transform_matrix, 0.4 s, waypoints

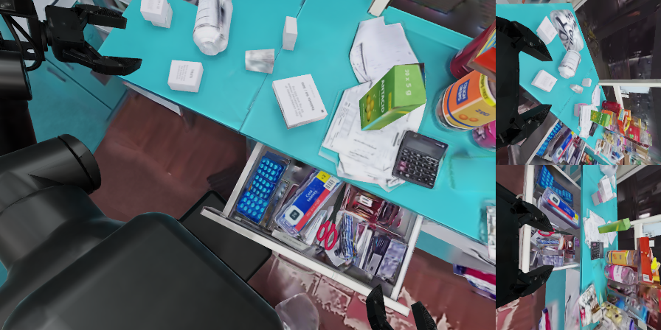R 290 -349 90, 68 30 -67, 38 -92 -2, 85. L 266 444 196, 75 -30 -59, -37 -93 0, 103. Camera 180 10 668, 14 14 -98, 71 -70 0
right matrix: 0.622 0.382 0.683 0.290 0.239 -0.924 0.298 -0.349 0.745 -0.023 -0.666 0.090; gripper: 0.085
left matrix: 0.543 -0.369 0.754 0.266 -0.219 -0.929 -0.298 0.444 0.811 -0.003 -0.585 0.196; gripper: 0.103

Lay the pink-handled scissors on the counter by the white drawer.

right matrix: 0.699 0.400 0.593 0.311 0.253 -0.914 0.318 -0.258 0.669 -0.073 -0.740 -0.016; gripper: 0.068
